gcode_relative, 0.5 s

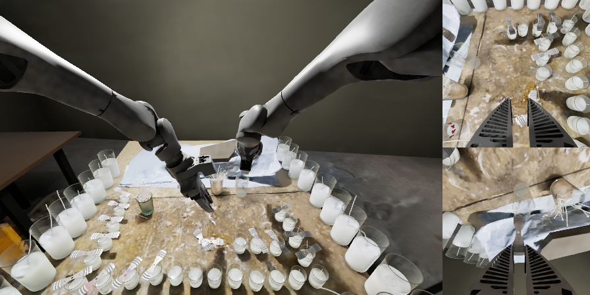R 735 -108 229, 67 -14 -72, 23 97 2, 22. L 517 60 158, 8 -40 -91, -99 -10 -5, 32. Base. Camera 47 25 678, 87 -1 -50, -1 -100 1

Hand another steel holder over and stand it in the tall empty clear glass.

T1 G91 G1 X5.3 Y14.9 Z-7.0 A-1.4 B-1.5 C3.1 S20.9
T2 G91 G1 X0.0 Y0.0 Z0.0 A0.0 B0.0 C0.0 S32.7
